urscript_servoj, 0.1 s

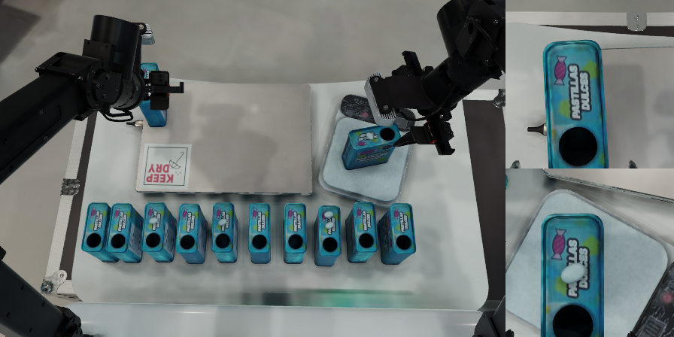R joints 7 111 87 -67 -25 -95, 350 -190 150, -11 41 -91, 98 21 -2, 55. L joints -13 99 67 -29 -8 -10, 412 230 146, 46 1 -89, 0 -100 -1, 51. Camera 0 1 872, 36 5 -93, 3 -100 -4
servoj([0.1179, 1.9343, 1.5229, -1.1607, -0.4317, -1.6608]) # right
rq_move(95) # right
servoj([-0.2261, 1.7259, 1.1686, -0.4977, -0.1360, -0.1812]) # left
rq_move(107) # left

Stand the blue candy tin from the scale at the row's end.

servoj([0.1305, 1.9344, 1.4992, -1.1281, -0.4314, -1.6470]) # right
rq_move(94) # right
servoj([-0.2271, 1.7537, 1.1770, -0.4797, -0.1436, -0.1964]) # left
rq_move(108) # left
